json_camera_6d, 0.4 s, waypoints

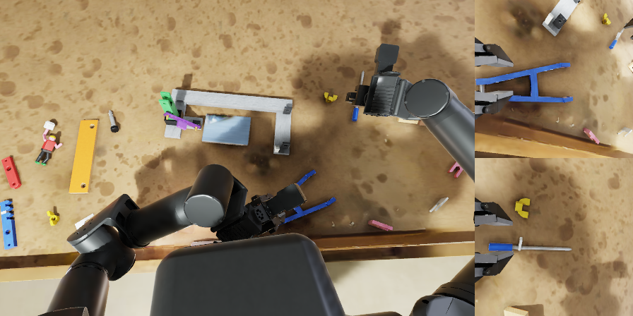R 370 -178 859, 11 -15 98, 98 18 -9, 40. L 102 136 758, 46 -1 89, 47 85 -23, 38. Camera 848, 0 -31 -95
{"right": {"position": [0.370, -0.178, 0.859], "rotation": [0.163, -0.973, -0.165, 0.980, 0.178, -0.086], "gripper": 0.040}, "left": {"position": [0.102, 0.136, 0.758], "rotation": [0.757, -0.523, -0.392, 0.468, 0.853, -0.233], "gripper": 0.038}}

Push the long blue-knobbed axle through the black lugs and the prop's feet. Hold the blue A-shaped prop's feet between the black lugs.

{"right": {"position": [0.387, -0.152, 0.865], "rotation": [0.247, -0.950, -0.192, 0.959, 0.268, -0.089], "gripper": 0.040}, "left": {"position": [0.135, 0.162, 0.761], "rotation": [0.801, -0.452, -0.393, 0.367, 0.889, -0.273], "gripper": 0.039}}
